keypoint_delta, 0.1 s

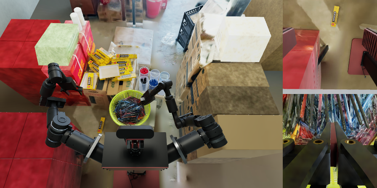R 12 1318 595, -45 89 -3, -27 -11 96, 0. L -483 1086 574, -1 100 4, 100 1 3, 86. Camera 1442, 2 88 47, 100 -2 0

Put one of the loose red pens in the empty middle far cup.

R500500500504502484495498516 L500500500500500500500500500
